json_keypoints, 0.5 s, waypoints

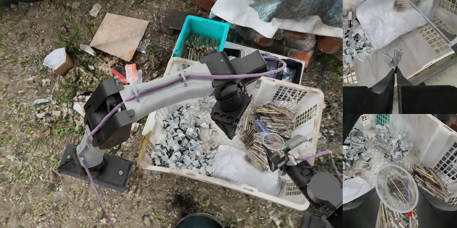R 196 -114 405, 65 71 -27, 74 -68 1, 46. L 188 -5 429, -31 -36 -88, -15 -90 42, 3. Camera 58 16 1224, 17 18 -97, 27 -95 -13
{"right": {"points": [117.3, -198.4, 436.7, 171.5, -91.1, 404.5, 220.2, -136.0, 405.0]}, "left": {"points": [224.8, 38.5, 534.3, 185.9, -15.1, 433.6, 189.4, 5.6, 423.8]}}

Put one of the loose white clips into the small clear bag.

{"right": {"points": [117.1, -198.3, 436.4, 171.9, -91.4, 404.3, 219.6, -135.5, 404.8]}, "left": {"points": [229.5, 28.5, 568.6, 186.5, -39.8, 479.2, 175.8, -23.7, 474.3]}}
